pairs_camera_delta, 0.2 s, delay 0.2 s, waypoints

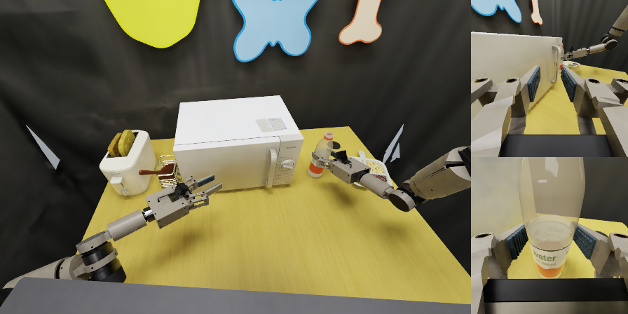R 334 -16 790, -31 -42 86, 94 -24 22, 56. L -64 76 594, 80 -35 49, 60 56 -57, 31. Base. Head 3 45. Camera 673, -2 -71 -71

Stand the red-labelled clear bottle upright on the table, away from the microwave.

R: position x=+0 y=-15 z=-16 rotation rx=+0.0 ry=+0.0 rz=-0.3 grip=-41 | L: position x=+1 y=+0 z=+0 rotation rx=+0.1 ry=-0.1 rz=+0.0 grip=+1 | base forward=+0 left=+0 turn_left=+0.0 | head pan=-0.1 tilt=-0.5
